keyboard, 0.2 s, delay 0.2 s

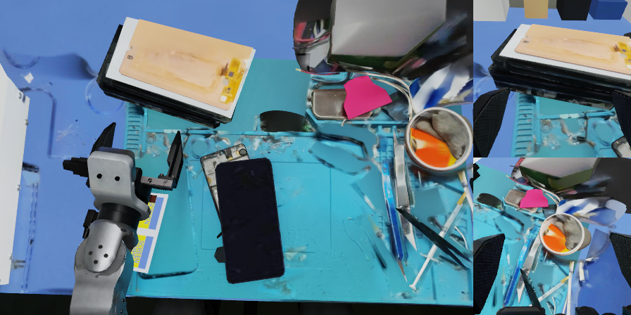R 271 521 80, -34 59 73, 92 6 37, 82. L -137 623 148, 16 32 94, 99 -5 -15, 82. Camera 704, -3 98 18, 100 3 0

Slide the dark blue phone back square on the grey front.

R> a28 f18 s8 k1 q10 l3 L> d9 f4 s21 k4 e10 j4 x14
